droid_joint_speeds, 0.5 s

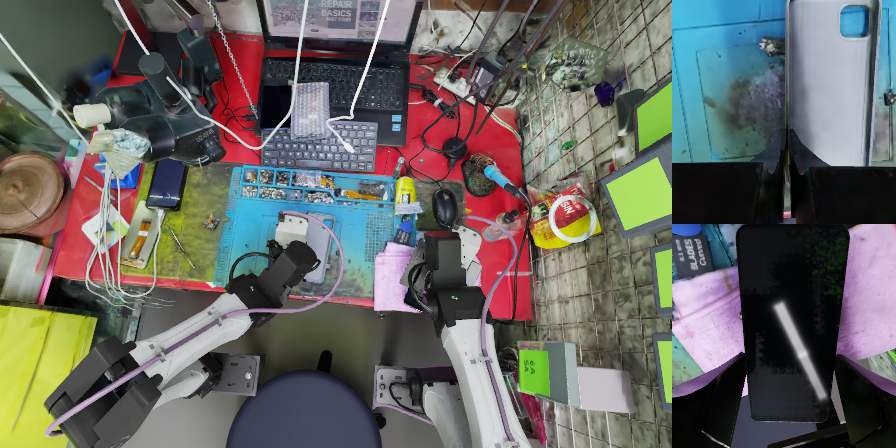R joints 8 62 39 -42 15 26, 219 -229 67, 43 -20 -88, -37 -93 3, 75. L joints -41 78 30 -4 -22 -28, 257 70 23, 69 -9 -72, -11 -99 2, 2. Camera 79 -26 885, 29 1 -96, 7 -100 1

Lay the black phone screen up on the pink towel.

[-0.66, 0.04, -0.12, 0.19, -0.39, -0.71, 0.26, -0.01, -0.02, 0.01, -0.02, 0.00, -0.01, 1.00]
